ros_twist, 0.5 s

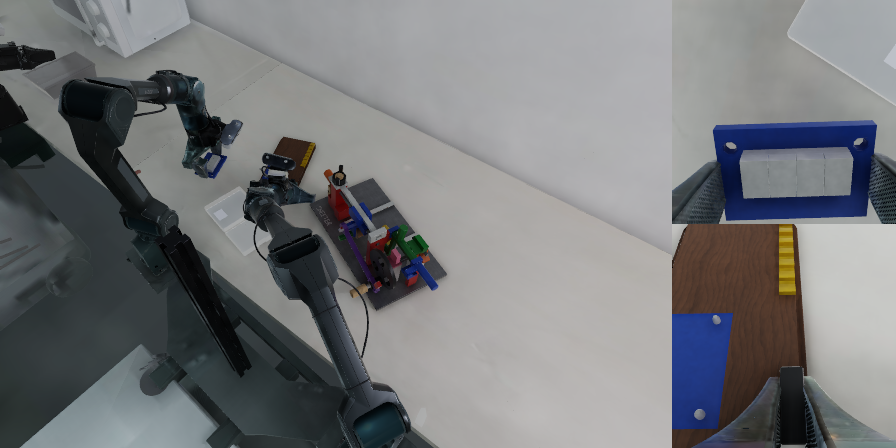R 334 234 26, 71 34 -61, 43 -90 0, 11. L 218 401 90, 0 -1 -100, -90 -44 0, 76. Camera -153 -356 907, 44 39 -81, 67 -75 0

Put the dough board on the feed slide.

right_twist: {linear: {x: 0.000, y: 0.000, z: 0.000}, angular: {x: 0.00, y: 0.00, z: 0.01}}
right_gripper: {position: 0.025}
left_twist: {linear: {x: 0.000, y: 0.000, z: 0.000}, angular: {x: 0.00, y: 0.00, z: 0.00}}
left_gripper: {position: 0.065}
